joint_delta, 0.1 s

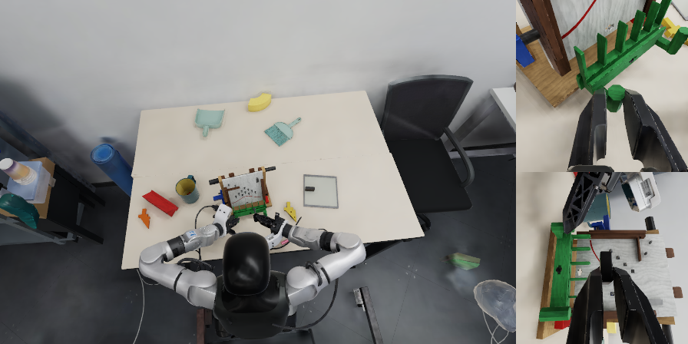R joints -79 -79 103 -30 -8 -2 -28, 260 -25 125, 50 85 -18, 26 6 96, 9. L joints -64 79 -74 -32 -97 12 20, 286 65 68, 57 -54 -62, -55 -81 21, 14. Camera -85 -32 1110, 48 0 -88, -3 -100 -2

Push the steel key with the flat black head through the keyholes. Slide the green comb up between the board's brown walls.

R500500500500500500500491 L497493499528512505478486
